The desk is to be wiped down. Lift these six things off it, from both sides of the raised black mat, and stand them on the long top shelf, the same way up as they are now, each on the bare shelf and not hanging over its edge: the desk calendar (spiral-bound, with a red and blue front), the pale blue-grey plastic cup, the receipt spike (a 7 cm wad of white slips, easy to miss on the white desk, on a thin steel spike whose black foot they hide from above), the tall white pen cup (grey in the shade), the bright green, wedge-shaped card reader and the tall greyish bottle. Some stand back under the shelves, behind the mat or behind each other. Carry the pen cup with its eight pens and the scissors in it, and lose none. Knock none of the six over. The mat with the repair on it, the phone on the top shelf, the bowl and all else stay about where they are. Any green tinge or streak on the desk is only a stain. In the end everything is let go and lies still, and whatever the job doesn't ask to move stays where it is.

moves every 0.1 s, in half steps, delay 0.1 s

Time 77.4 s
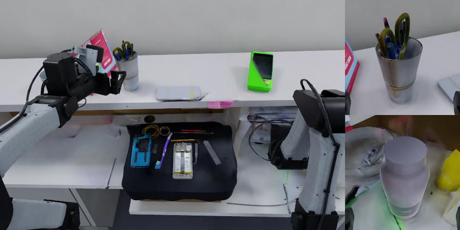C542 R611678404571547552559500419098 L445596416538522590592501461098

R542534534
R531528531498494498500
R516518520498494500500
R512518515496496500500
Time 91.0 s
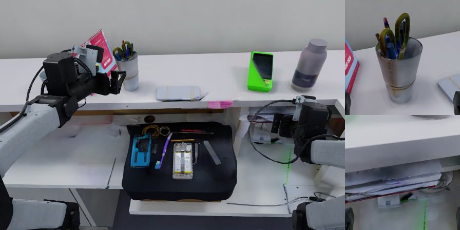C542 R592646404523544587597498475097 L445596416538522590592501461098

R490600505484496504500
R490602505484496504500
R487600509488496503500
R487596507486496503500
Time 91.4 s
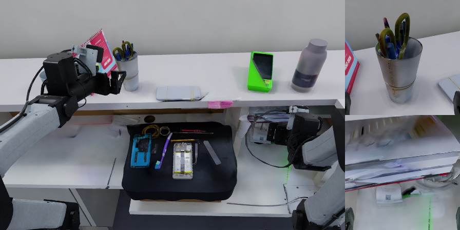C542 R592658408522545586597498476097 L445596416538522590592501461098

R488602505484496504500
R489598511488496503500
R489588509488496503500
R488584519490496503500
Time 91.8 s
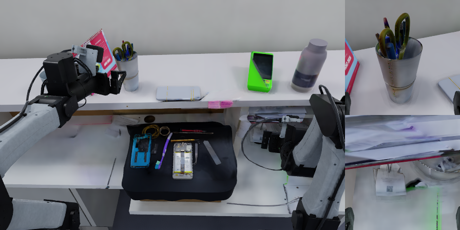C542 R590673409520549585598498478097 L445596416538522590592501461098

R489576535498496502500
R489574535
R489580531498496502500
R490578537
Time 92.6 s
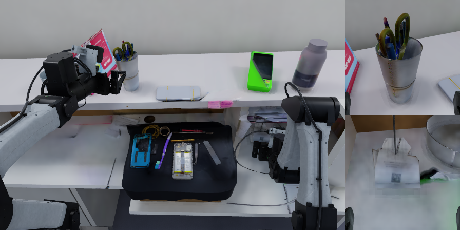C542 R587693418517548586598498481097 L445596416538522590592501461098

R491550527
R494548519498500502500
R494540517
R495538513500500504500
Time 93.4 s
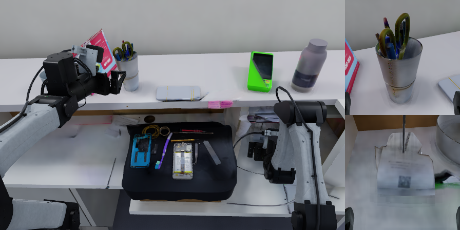C542 R586700425516546588599498483097 L445596416538522590592501461098

R496532504
R500528500
R500526498
R500524498
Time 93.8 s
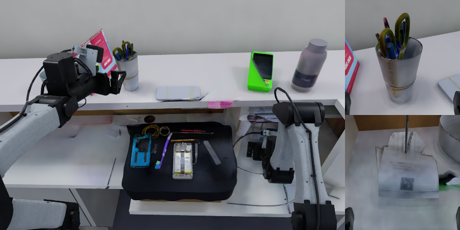C542 R585701426515545588599498484097 L445596416538522590592501461098

R500524498
R500524496
R500520496
R502512498
R502506500
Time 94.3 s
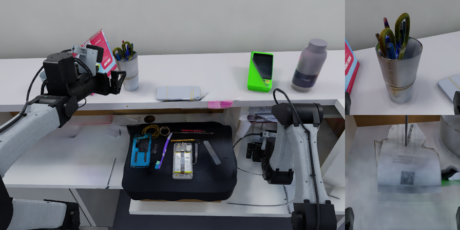C542 R585704426515547587599499483097 L445596416538522590592501461098

hold
hold
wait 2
R507502527506498497500
R512504555512498497500
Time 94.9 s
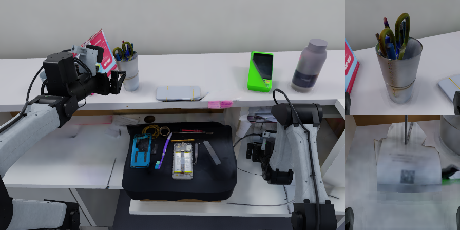C542 R585705426515546587599500483097 L445596416538522590592501461098

R513504569516496496500
R510504559512494497500
R511506547510494495500
R509504527506494495500
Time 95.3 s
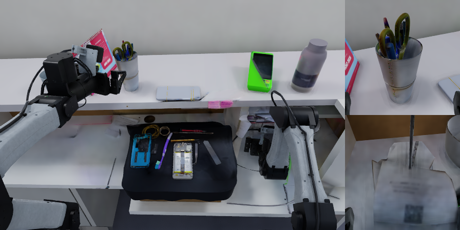C542 R586705437515539591599501483097 L445596416538522590592501461098

R508504523504494496500
R508504521504494498500
R511502525504496498500
R508504519504496496500
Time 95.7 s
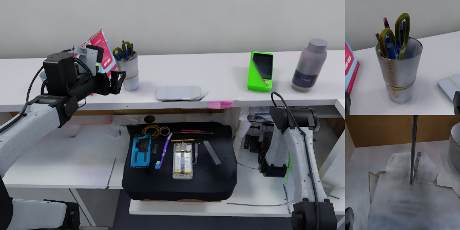C542 R587705442514535593599501484098 L445596416538522590592501461098

R508504517504496496500
R508504515504496496500
R508502515502496496500
R510500515502496496500
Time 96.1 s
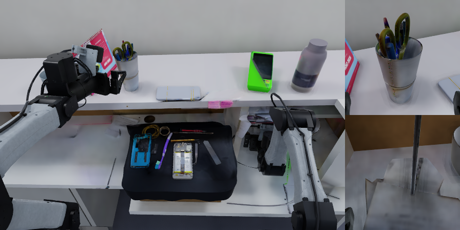C542 R587706445514533593599501485098 L445596416538522590592501461098

R509500511
R508502503
R506504499
R506504499
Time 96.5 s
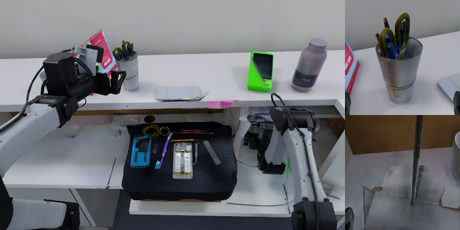C542 R587705446514532594599501485098 L445596416538522590592501461098

R506504499
R506504499
R504502500
hold
hold
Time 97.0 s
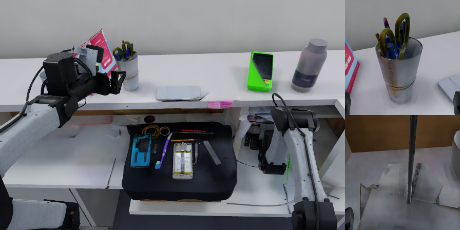C542 R588706446513532594599500486098 L445596416538522590592501461098

hold
hold
hold
R506500499500500502495
R508498499500500502495
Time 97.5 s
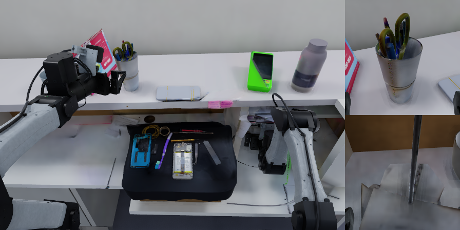C542 R588706446513532594599499487097 L445596416538522590592501461098

R508498499500500500490
R502498500502500500490
R498498500502500500490
R498498500500500500490
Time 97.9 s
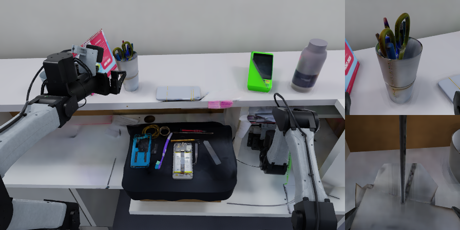C542 R589706446513533594599500487083 L445596416538522590592501461098

R498496500502500500490
R498496500502500500490
R498496500502500500490
R498496500502500500490
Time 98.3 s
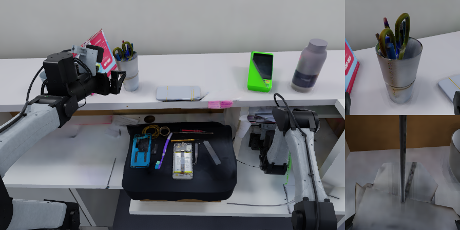C542 R589706446513533594599500487068 L445596416538522590592501461098

R498498500500500500490
R498500500500500500490
R498500500500500500490
R500500500500500500495
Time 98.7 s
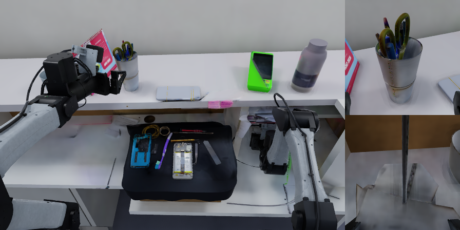C542 R589706446513532594599500487061 L445596416538522590592501461098

R499494490498500500494
R498490482498500500494
R497490466496502500504
R495488454492502501500
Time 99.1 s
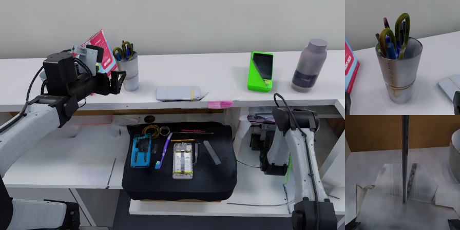C542 R589706445513532594599500487061 L445596416538522590592501461098

R495486448490504501500
R497486446490506501500
R499482446490512503500
R497480446490514503500
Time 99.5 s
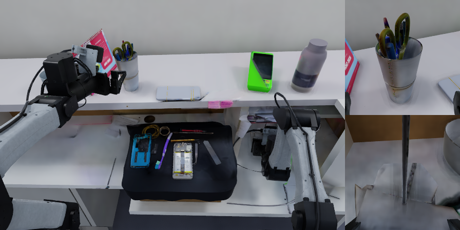C542 R588706436514537592599499486061 L445596416538522590592501461098

R494476444490518503500
R496472442490522505500
R500464436492528505500
R501456432494532505500
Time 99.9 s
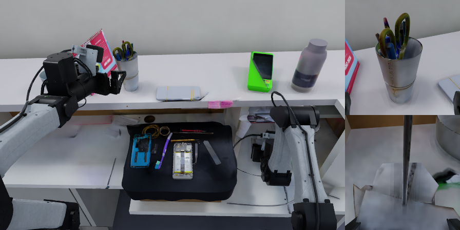C542 R587706426519544588598498480061 L445596416538522590592501461098

R503444429498536504500
R506434437502538504500
R509430449506538503500
R513442473508530503500
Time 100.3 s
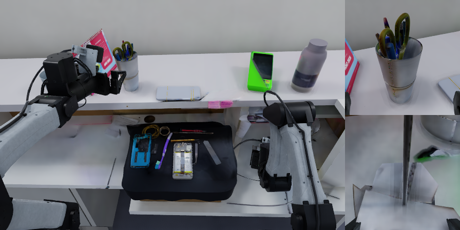C542 R585704415528550582595496470061 L445596416538522590592501461098

R507424467510528503500
R500402456508528501500
R497408468512522501500
R505428493518518502500
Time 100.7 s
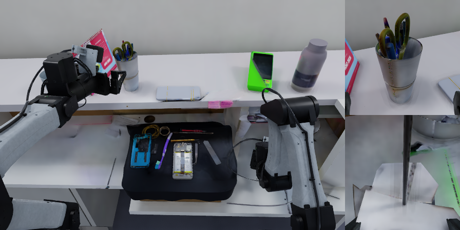C542 R583695407537552577591495459061 L445596416538522590592501461098

R516466494512516501500
R513478491506512501500
R509478493506510501500
R508478495506508501500
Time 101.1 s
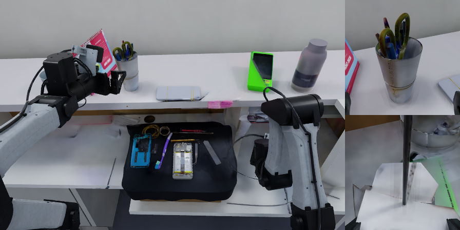C542 R584691407540549577589497455061 L445596416538522590592501461098

R504480498506506501500
R502486500
R500492500
hold
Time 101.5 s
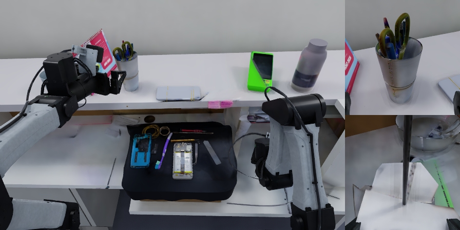C542 R585688406542548577588499452061 L445596416538522590592501461098

hold
hold
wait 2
R489466489502500498500
R480430480504502498500
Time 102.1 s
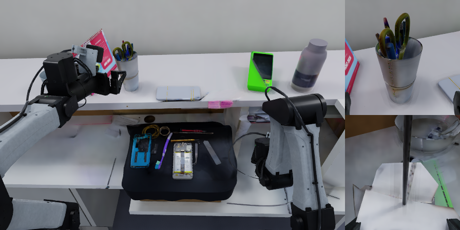C542 R585688406543548577588498452061 L445596416538522590592501461098

R472394479510502497500
R472382483516504496500
R474386477518502496500
R473392471516500496500
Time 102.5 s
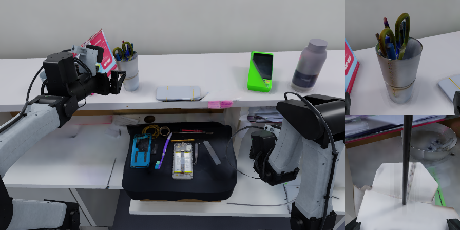C542 R578672402542546579589497454061 L445596416538522590592501461098

R467392469516498494500
R461386472516496496500
R456380480516494496500
R453370491518492498500
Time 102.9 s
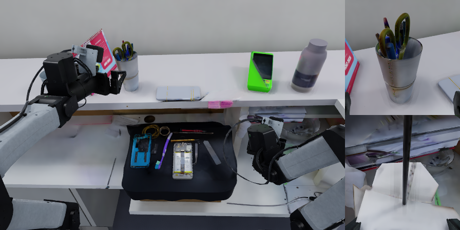C542 R571655395539541583591496460061 L445596416538522590592501461098

R443352514522490500500
R438344526520488502500
R436350543516488500500
R435356555512486501500
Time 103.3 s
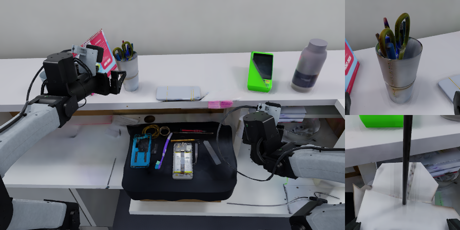C542 R562635394532535588594498467061 L445596416538522590592501461098

R434374579508484499500
R429396598504482498500
R434436603497480494500
R444460598497482494500
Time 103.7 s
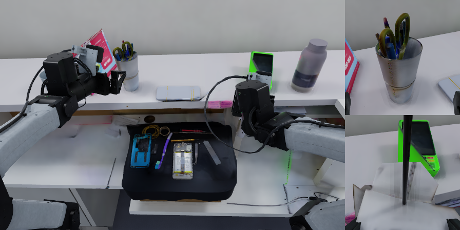C542 R552615405526530592596501473061 L445596416538522590592501461098

R453472595498484496500
R463478574500486498500
R466478580502488500500
R465478588502488500500
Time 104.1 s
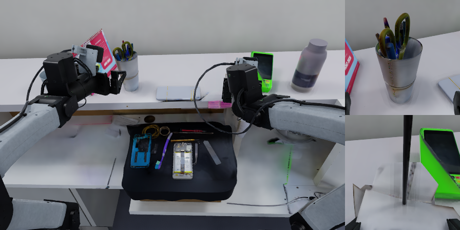C542 R546613416521532592598499478061 L445596416538522590592501461098

R460482603502488500500
R468486582502488500500
R471498575502488500500
R475502573502488500500
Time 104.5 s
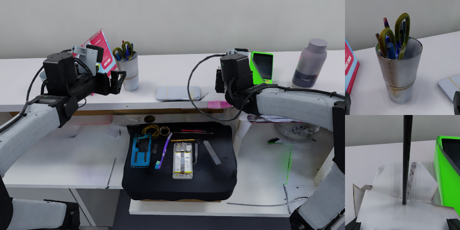C542 R541613427518533593598499482061 L445596416538522590592501461098

R475506575502490500500
R478506563502490498500
R483510548502492498500
R488510539504494500500
